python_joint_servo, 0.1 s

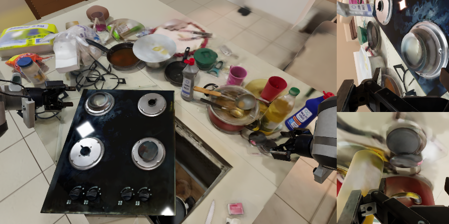R joints -13 3 -1 -151 90 156 -141, 461 -412 92, 49 29 -82, -65 75 -12, 88. L joints 25 25 2 -117 -74 115 48, 606 411 151, 43 -75 -49, -25 43 -87, 88. Camera 150 0 764, 54 2 -84, 4 -100 0
right.servo_j([-0.219, 0.044, -0.015, -2.633, 1.576, 2.726, -2.466])
right.gripper.move(0.088)
left.servo_j([0.432, 0.431, 0.033, -2.049, -1.296, 2.001, 0.831])
left.gripper.move(0.088)

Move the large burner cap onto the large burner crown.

left.servo_j([0.420, 0.427, 0.034, -2.053, -1.284, 2.009, 0.823])
